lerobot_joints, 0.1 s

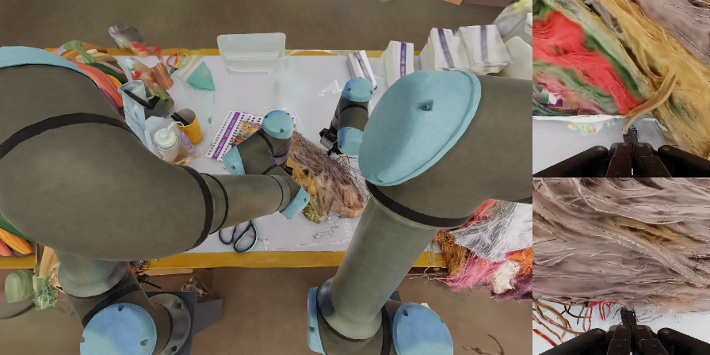R joints 80 -61 114 -143 -91 35, 554 -236 26, 1 0 -100, 69 72 1, 0. L joints 42 -63 117 -144 -90 142, 444 -19 22, -1 0 -100, -17 -98 0, 0. Camera 78 7 813, 42 0 -91, 0 -100 0
{"right_j1.pos": 80.4, "right_j2.pos": -61.4, "right_j3.pos": 114.2, "right_j4.pos": -143.5, "right_j5.pos": -90.6, "right_j6.pos": 35.0, "right_grip.pos": 0, "left_j1.pos": 41.6, "left_j2.pos": -62.8, "left_j3.pos": 116.8, "left_j4.pos": -143.8, "left_j5.pos": -90.1, "left_j6.pos": 142.3, "left_grip.pos": 0}

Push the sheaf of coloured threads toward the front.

{"right_j1.pos": 79.6, "right_j2.pos": -63.8, "right_j3.pos": 118.7, "right_j4.pos": -145.2, "right_j5.pos": -90.7, "right_j6.pos": 45.5, "right_grip.pos": 0, "left_j1.pos": 43.9, "left_j2.pos": -62.3, "left_j3.pos": 115.7, "left_j4.pos": -143.2, "left_j5.pos": -89.9, "left_j6.pos": 155.7, "left_grip.pos": 0}
